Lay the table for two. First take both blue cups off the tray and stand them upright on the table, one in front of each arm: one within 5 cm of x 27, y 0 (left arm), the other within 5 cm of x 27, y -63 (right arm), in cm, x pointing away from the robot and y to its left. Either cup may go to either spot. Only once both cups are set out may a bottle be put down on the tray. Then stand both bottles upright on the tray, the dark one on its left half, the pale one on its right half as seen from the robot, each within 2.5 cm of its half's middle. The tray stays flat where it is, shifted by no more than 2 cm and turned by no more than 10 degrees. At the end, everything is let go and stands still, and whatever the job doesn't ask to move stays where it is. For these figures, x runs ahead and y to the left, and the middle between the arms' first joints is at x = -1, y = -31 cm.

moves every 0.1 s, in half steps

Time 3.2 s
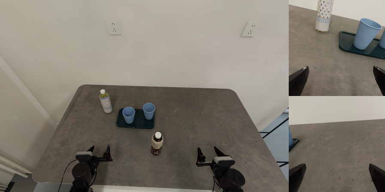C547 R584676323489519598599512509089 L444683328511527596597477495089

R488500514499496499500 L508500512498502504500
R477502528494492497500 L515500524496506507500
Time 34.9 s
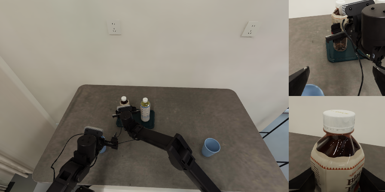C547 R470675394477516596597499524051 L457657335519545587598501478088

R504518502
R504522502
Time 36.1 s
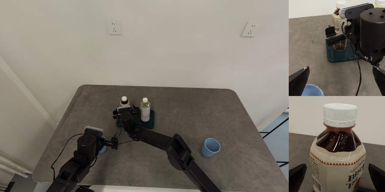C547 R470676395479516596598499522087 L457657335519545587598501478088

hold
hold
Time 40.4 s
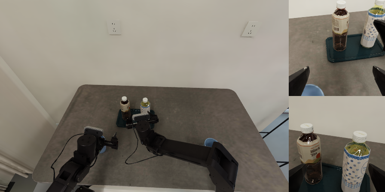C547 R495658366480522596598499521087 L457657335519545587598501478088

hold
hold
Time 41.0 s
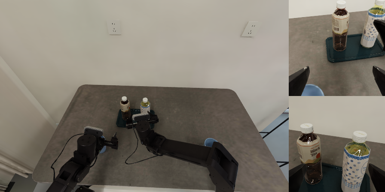C547 R495658366480522596598499521087 L457657335519545587598501478088

done
